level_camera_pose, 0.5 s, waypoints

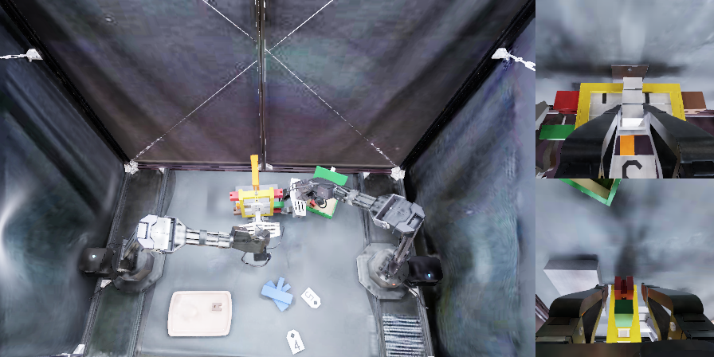R 62 1168 469, -45 89 -5, 9 -1 -100, 40. L -35 1160 414, -3 78 63, -100 1 -6, 18. Camera 1236, 0 89 45, 100 0 0
R516792367455589495509499400040 L491790353497578563400501494018

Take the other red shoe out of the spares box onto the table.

R541791375466592518451498413040 L491790353496578563400500494008
